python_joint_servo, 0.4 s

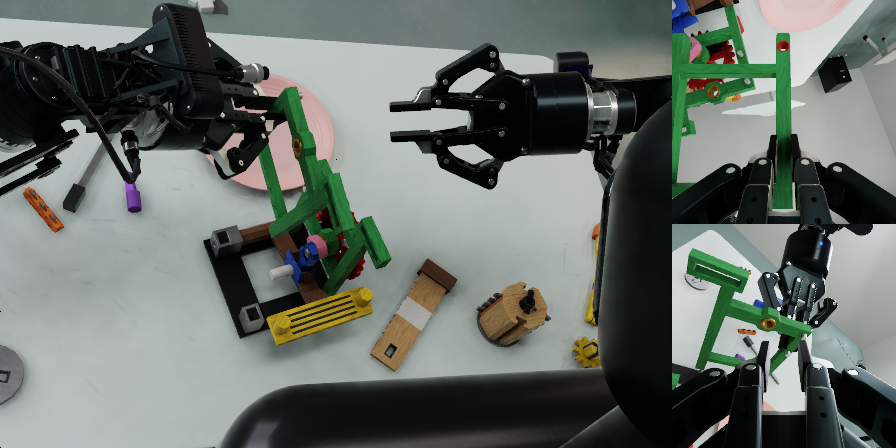R joints 90 -51 -15 88 47 39 -27, 373 -70 326, 14 93 -34, 72 14 68, 25. L joints -75 42 -1 -88 117 0 -22, 427 37 258, 33 -81 -48, 94 21 28, 14. Camera 3 203 857, 42 -30 -85, -15 -95 27
right.servo_j([1.578, -0.895, -0.262, 1.534, 0.820, 0.674, -0.476])
right.gripper.move(0.025)
left.servo_j([-1.301, 0.740, -0.023, -1.537, 2.046, 0.000, -0.390])
left.gripper.move(0.014)

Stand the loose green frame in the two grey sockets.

left.servo_j([-1.178, 0.726, 0.010, -1.457, 1.986, 0.068, -0.468])
left.gripper.move(0.000)
